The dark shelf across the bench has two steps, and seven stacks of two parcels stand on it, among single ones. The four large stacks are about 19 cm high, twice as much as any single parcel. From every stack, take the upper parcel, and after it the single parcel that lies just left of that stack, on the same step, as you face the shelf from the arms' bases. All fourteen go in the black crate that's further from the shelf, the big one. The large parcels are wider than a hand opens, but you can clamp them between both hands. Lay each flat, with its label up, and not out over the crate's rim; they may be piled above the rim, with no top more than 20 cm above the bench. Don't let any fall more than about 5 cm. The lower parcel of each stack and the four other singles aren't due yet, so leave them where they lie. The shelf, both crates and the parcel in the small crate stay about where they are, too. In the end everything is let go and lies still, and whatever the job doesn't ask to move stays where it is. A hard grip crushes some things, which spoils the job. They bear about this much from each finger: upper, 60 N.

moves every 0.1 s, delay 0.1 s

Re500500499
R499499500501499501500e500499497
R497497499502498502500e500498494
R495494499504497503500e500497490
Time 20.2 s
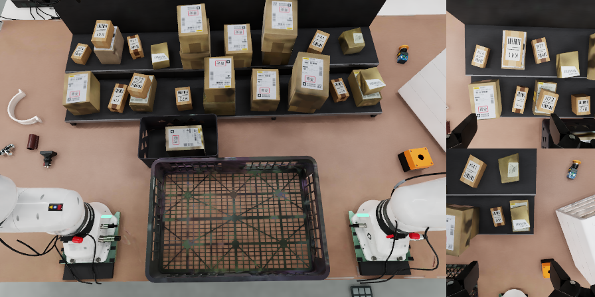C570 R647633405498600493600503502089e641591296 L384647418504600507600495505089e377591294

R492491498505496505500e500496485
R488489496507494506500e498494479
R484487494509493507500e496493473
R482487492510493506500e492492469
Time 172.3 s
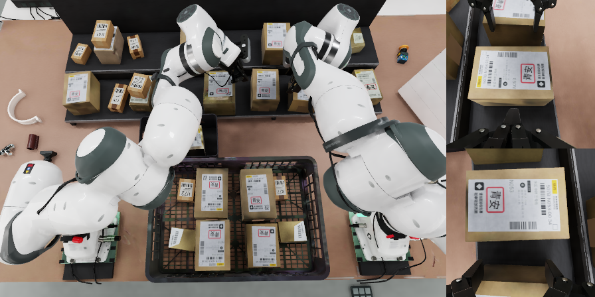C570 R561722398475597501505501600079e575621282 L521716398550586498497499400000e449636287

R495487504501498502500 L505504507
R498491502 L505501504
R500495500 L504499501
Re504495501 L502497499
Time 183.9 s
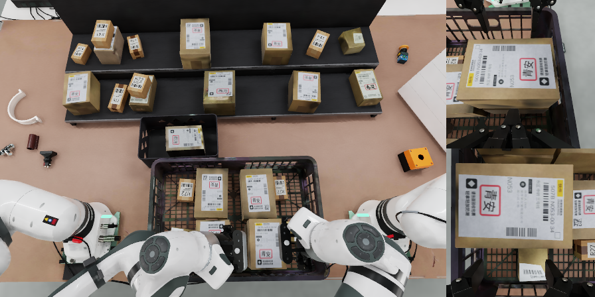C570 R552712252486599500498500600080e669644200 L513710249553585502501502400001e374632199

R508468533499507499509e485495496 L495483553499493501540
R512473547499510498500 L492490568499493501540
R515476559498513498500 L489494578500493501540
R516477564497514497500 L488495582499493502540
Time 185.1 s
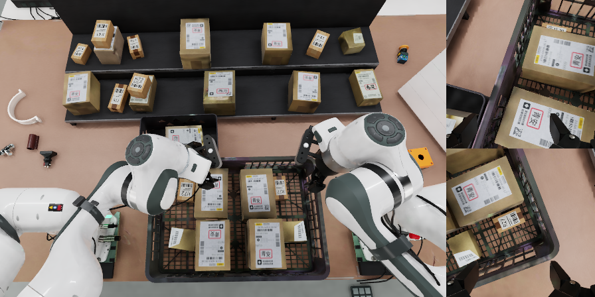C570 R567695307494600505540498592089e634629202 L487712315537592515534502406089e399623208

R508469569497511499500 L462491567497481505500
R507469571497511499500 L460491566496480505500e543500522
R507470571497511499500 L460491566496478505500
R507470572496512500500 L461491566496477505500
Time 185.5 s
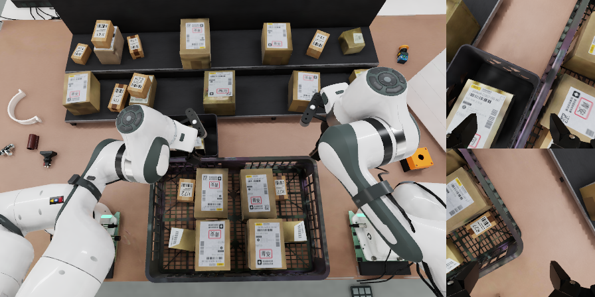C570 R573689327498600504553498585089e617620213 L471713334527595517550501413089e410621215

R506470569497511500500e454465562 L462490567496476505500
R505472567497511500500e460469562 L463489568495476505500
R503475557498509499500 L464489569495476504500
R501477549498508499500 L464489571494476504500
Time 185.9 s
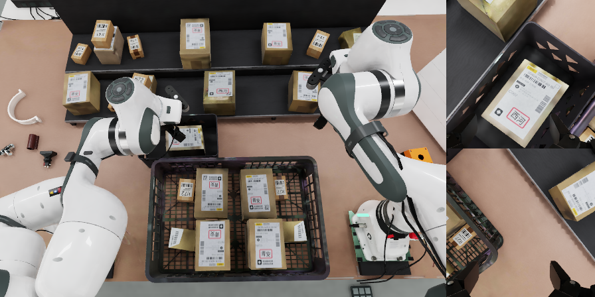C570 R578683346499600501563500577089e606610228 L454714351515597516568501427089e423620227

R499481535499506499500 L463491572494477504500
R497483524500504499500 L463491573493477504500
R495486514 L462491574493476503500
R495488508 L462491575493476503500
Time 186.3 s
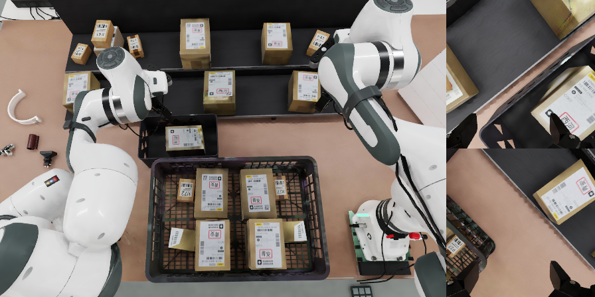C570 R579681354499600499567501574089e602606237 L437715369506599511583501444089e433617246

R495489505 L462491574494477503500
R496490504 L462491573494477503500
R496490504 L467491566494480502500
R496490504 L471491560495482502500
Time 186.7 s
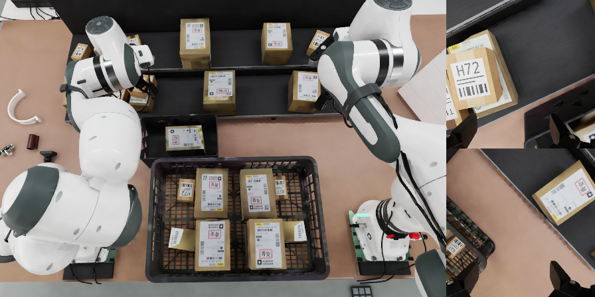C570 R578681355499600500568501574089e602606238 L422716386502600503593500463089e438616268

R497491504 L480491548497486502500
R499493502 L487491539498489502500
R500496500 L497491527499493501500
R501499498 L503491519500495501500
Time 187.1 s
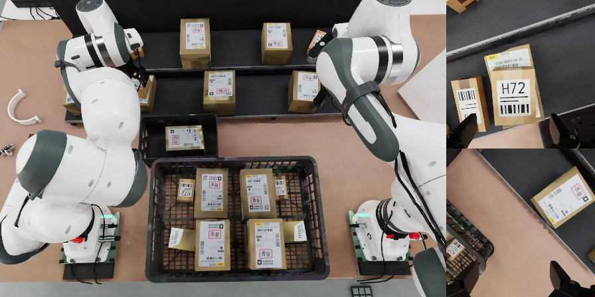C570 R577678356500600501568500574089e601606238 L414716396501600499596499474089e438617282

R501500497 L505491515501497501500
R501500498 L505491514501497502500
R501500498 L505491513501497502500
L505491513501497502500
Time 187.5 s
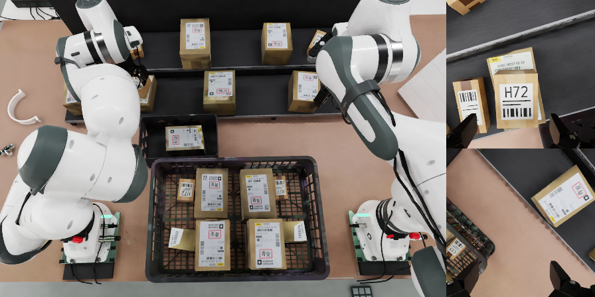C570 R577678356500600500568500574089e601606239 L415716397501600499597499475089e438617284

L503492512
L500496509
L498499506
L497501502
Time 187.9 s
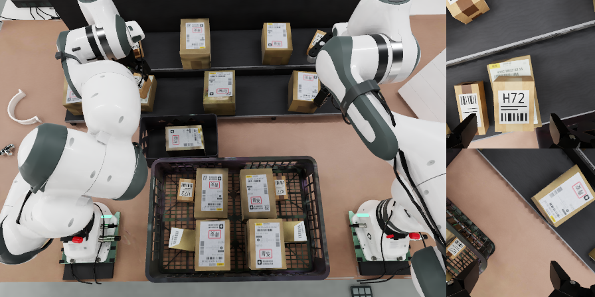C570 R577678356500600500568500574089e601606238 L416714400501600499597499477089e438617285

L497502500
L498501499
L498501499
hold
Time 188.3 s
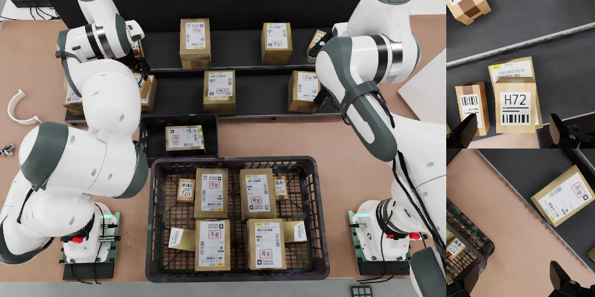C570 R577678356500600500568499574089e601606238 L416714400500600499597499477089e438618286

hold
hold
hold
L502499499
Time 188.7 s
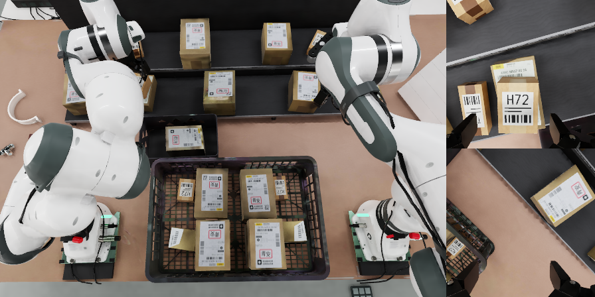C570 R577678356500600500568499574089e601606238 L415714400499600499597501477089e439619285

L502499499
L502499500
L501499500
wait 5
L500510501
L498519502
L498531502
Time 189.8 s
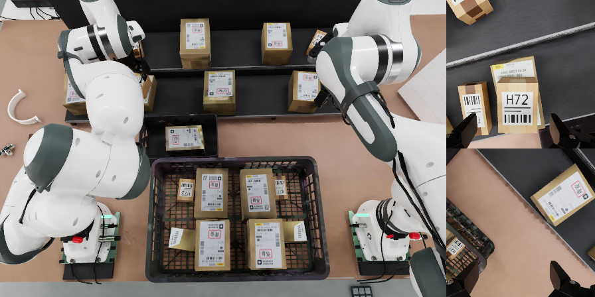C570 R578678356500600500568500573089e601606238 L416715399499600499597501477089e439619286

L498540502
L497540503
L496535503
L496523504502502500474
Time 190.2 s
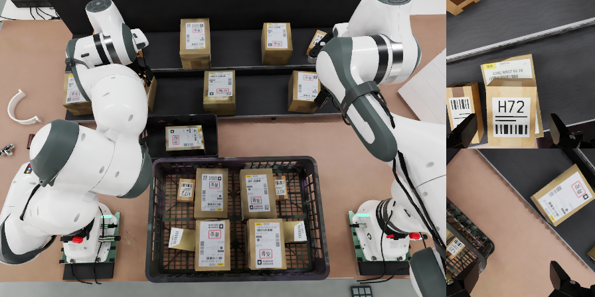C570 R578678356500600500568500574089e601606238 L417724398500600498598499479089e440621287

L495514505503502500474
L496508506503503500474
L496506505502503500491
L497506505502503500500
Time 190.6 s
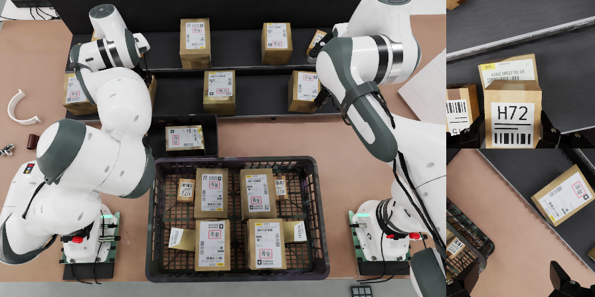C570 R578678356500600500568500574089e601606238 L416726398499600498598500479063e441622288

L497506505502503500500
L497506504
L497504502
L498502501
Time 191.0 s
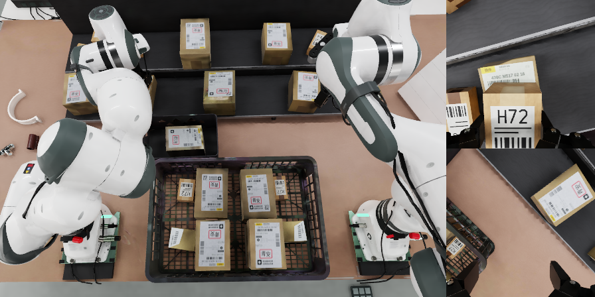C570 R578678355500600500568500574089e601606238 L416728399500600500597500477063e441622288

hold
hold
L501500501500500500460
L501501500500500499460
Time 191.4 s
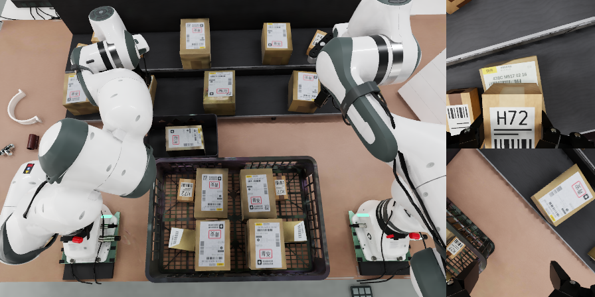C570 R578678355500600500568500574089e601606238 L415728400499600500597501476063e441623288

L502491499500500499460
L504481497500500500460
L509467490500499500460
L515455483499499500460
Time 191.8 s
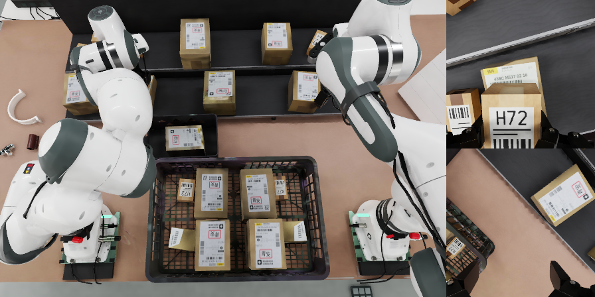C570 R578678356500600500568500574089e601606238 L416725400500600501597500476061e441622286

L528459465498498500490
L537468450498496501490
L549482435497494502490
L555492426497493503490
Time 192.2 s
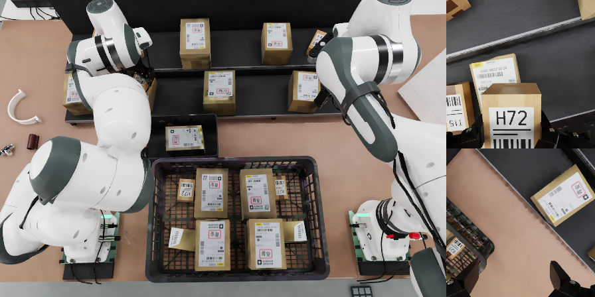C570 R578678356500600500568500574089e601606238 L428715392503600502597498477061e441620274

L556497423497493503490
L553498424498493504490
L551498426499492504490
L552499428499492503490
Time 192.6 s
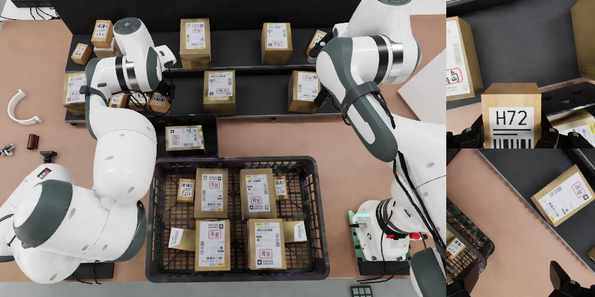C570 R578678356500600500568500574089e601606238 L448715371502600500598498480061e439621254

L553499429499491502490
L553499430499491502490
L554499431500491502490
L556499431500491502490
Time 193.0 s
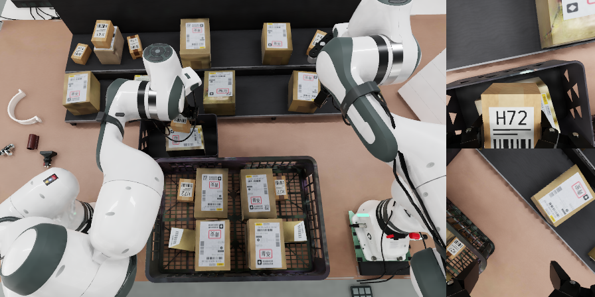C570 R578678356500600500568500574089e601606238 L468715350502600500599498485061e435625237

L557498431500492502490
L559498432499492502490
L559499433499492503490
L560500434499492503490
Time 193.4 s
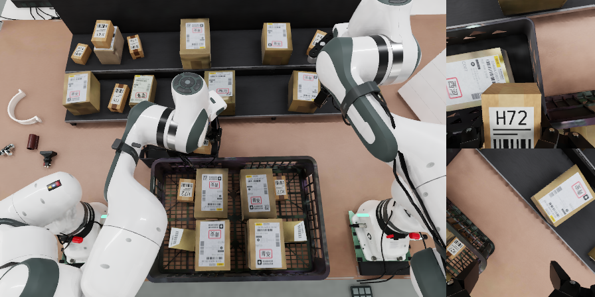C570 R578678356500600500568500574089e601606238 L487715329502600501599498489061e430629225

L560500434499491503490
L560499434499491503490
L560499434499491503490
L560498435499492503490
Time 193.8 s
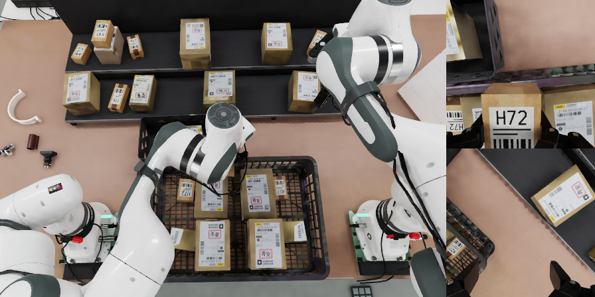C570 R578678356500600500568500574089e601606238 L506716309502600500600498494061e428633219

L560498438500492502490
L559497441500492502490e511519499
L549504451500493502490
L540511462500493503490
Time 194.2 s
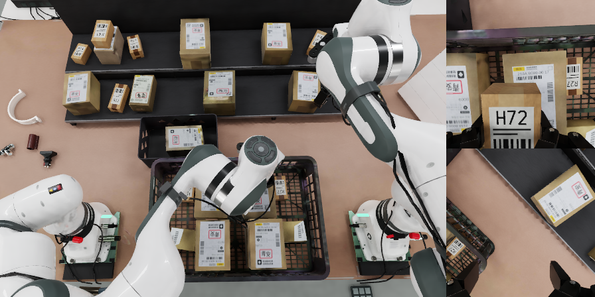C570 R578678356500600500568500574089e601606238 L524717290502600500600498498061e429638217

L524517479500494503490
L513518490500494503490
L505510498500495502490
L503500500500495501490
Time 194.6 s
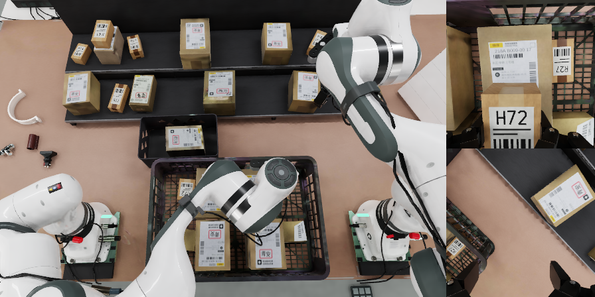C570 R578678356500600500568500574089e601606238 L529724284500600500600500500061e431643217

L503493499500496500490
L504490498499496500490
L504490498499496500490
L504490498499496500490
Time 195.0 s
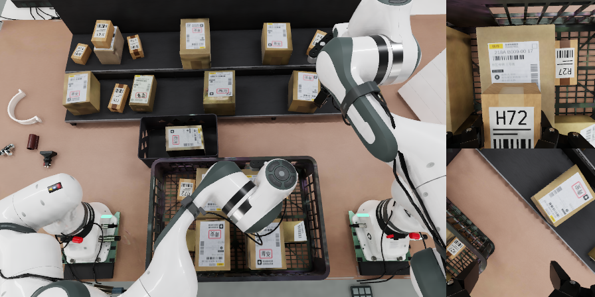C570 R578678356500600500568500574089e601606238 L529725285500600501600500501061e432644217

L503490498499497500490
L501492498
L499494498
L498497498
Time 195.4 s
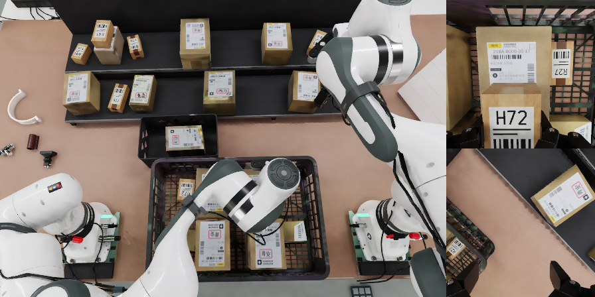C570 R578678356500600500568500574089e601606238 L531723284500600501600500503061e432644217

L498499499
L498500499
hold
hold
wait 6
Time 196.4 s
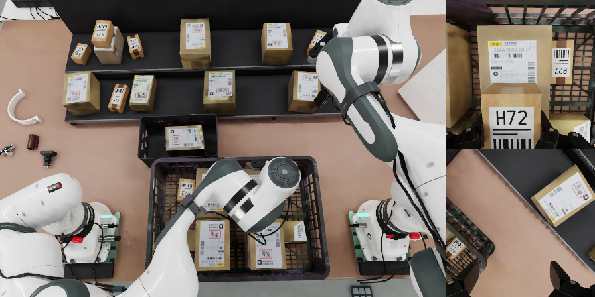C570 R578678356500600500568500574089e601606238 L531722284500600500600500503061e432643217

L498501501
hold
hold
hold
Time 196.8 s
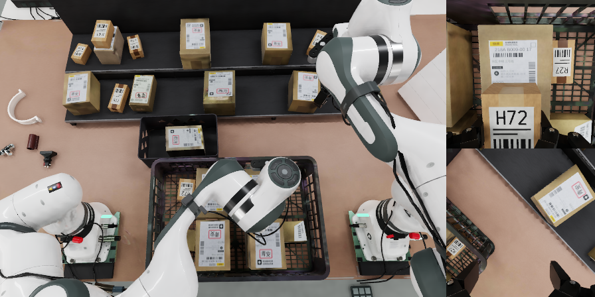C570 R578678356500600500568500574089e601606238 L530723284500600500600500503061e432643217

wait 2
L503509501
L505518502
L506523502
L506524503
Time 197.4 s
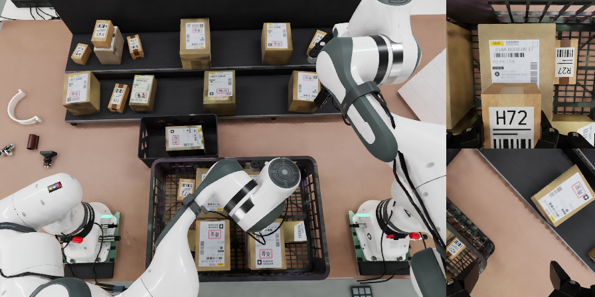C570 R578678356500600500568500574089e601606238 L530726284498600499600502503061e433643218

L507516502501501498523
L508509502501501498523
L508504502501501497523
L508502502501500497517
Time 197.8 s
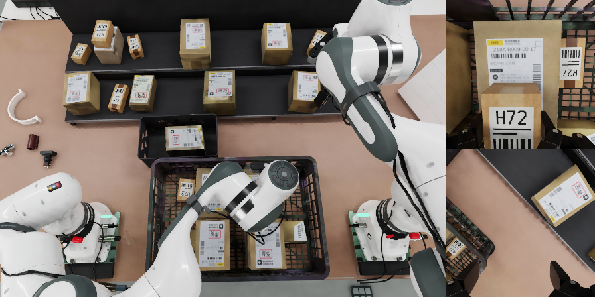C570 R578678356500600500568500574089e601606238 L529730284497600499600503503079e433644218

L508502502501500497505
L508502501
L507503501
L505503502
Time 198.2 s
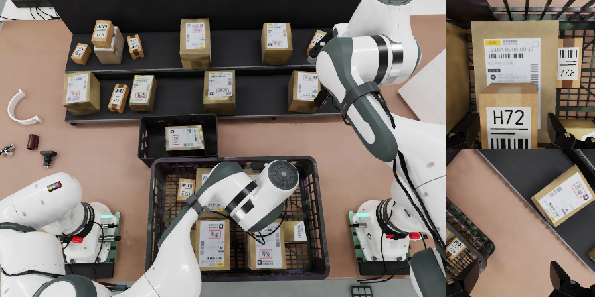C570 R578678356500600500568500574089e601606238 L531729284499600499600501504084e433644218

L503503503
L501503504
L500501503
L500500502
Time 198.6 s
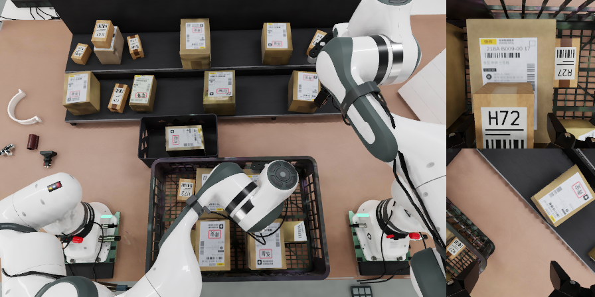C570 R578678356500600500568500574089e601606238 L531730284500600500600500504084e434645218

L497489499
L494480496
L491469495
L487462495
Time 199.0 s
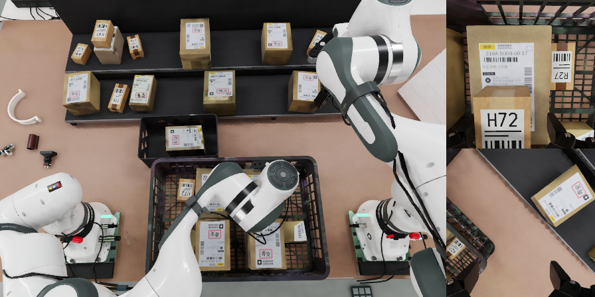C570 R578678356500600500568500574089e601606238 L532727285502600501600498503084e433646217

L472469506499501502482
L458479517500502503482
L439492533500502504482
L424500542499502504500
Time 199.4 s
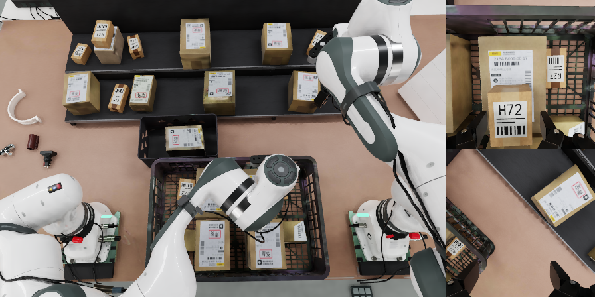C570 R578678356500600500568500574089e601606238 L528718290503600504600497501066e431644216

L415504548499502504500
L411506550500502503500
L410507549500502503500
L410509547500502503500
